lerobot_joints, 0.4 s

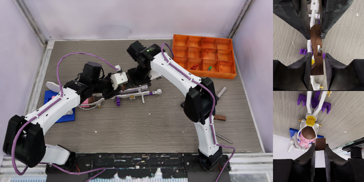R joints 38 121 114 -70 -13 107, 322 42 158, 3 32 -95, -92 -36 -16, 18. L joints -26 81 55 -19 29 38, 305 85 148, 35 -71 -62, -94 -31 -17, 25. Camera -162 -9 962, 49 1 -87, -1 -100 -2
{"right_j1.pos": 38.5, "right_j2.pos": 120.6, "right_j3.pos": 113.7, "right_j4.pos": -70.1, "right_j5.pos": -12.6, "right_j6.pos": 107.4, "right_grip.pos": 20, "left_j1.pos": -26.4, "left_j2.pos": 80.7, "left_j3.pos": 55.1, "left_j4.pos": -19.1, "left_j5.pos": 28.6, "left_j6.pos": 38.3, "left_grip.pos": 27}

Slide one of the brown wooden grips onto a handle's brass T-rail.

{"right_j1.pos": 38.5, "right_j2.pos": 120.7, "right_j3.pos": 114.0, "right_j4.pos": -70.1, "right_j5.pos": -12.6, "right_j6.pos": 107.4, "right_grip.pos": 0, "left_j1.pos": -23.8, "left_j2.pos": 76.6, "left_j3.pos": 55.4, "left_j4.pos": -24.7, "left_j5.pos": 30.4, "left_j6.pos": 40.4, "left_grip.pos": 27}
